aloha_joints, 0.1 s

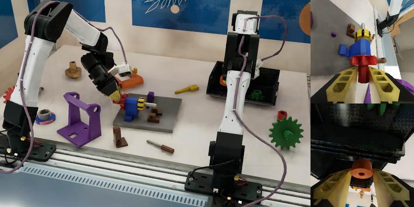R joints 1 151 150 -84 -15 88, 515 -243 69, 8 27 -96, -99 -6 -10, 44. L joints -16 122 78 -71 56 64, 257 85 70, -45 -73 -51, -72 -5 70, 20. Camera -816 -344 756, 82 23 -52, 27 -96 0
[-0.286, 2.125, 1.369, -1.232, 0.977, 1.125, 0.21, 0.019, 2.637, 2.625, -1.458, -0.266, 1.540, 0.47]

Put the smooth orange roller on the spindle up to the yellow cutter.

[-0.286, 2.125, 1.369, -1.232, 0.977, 1.125, 0.00, 0.040, 2.471, 2.545, -1.304, -0.302, 1.449, 0.00]
